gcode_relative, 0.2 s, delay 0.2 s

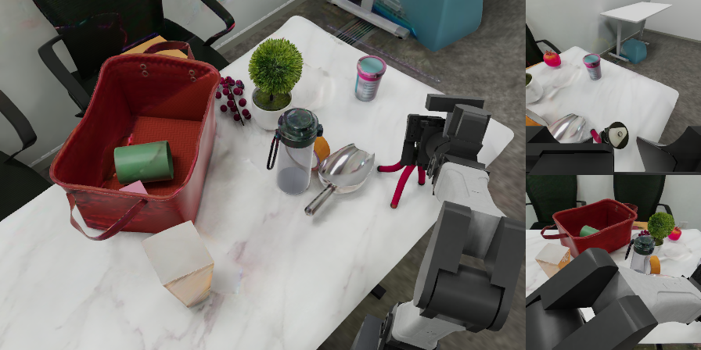R 69 -387 125, 29 -79 -53, -94 -34 -2, 74. Camera 110 318 912, 24 -53 -81, -91 -42 0

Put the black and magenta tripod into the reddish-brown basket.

G91 G1 X0.2 Y0.6 Z0.0 A0.2 B0.0 C-0.1 S74.0
